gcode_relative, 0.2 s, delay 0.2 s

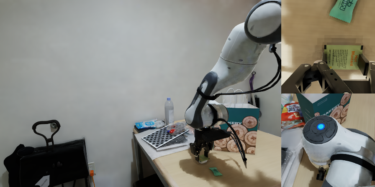R 564 -182 20, 1 0 -100, 29 96 0, 55. Camera 187 468 486, 80 -58 -14, -59 -81 -6

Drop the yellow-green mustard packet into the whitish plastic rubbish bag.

G91 G1 X0.0 Y0.0 Z0.0 A0.0 B0.0 C0.0 S14.5
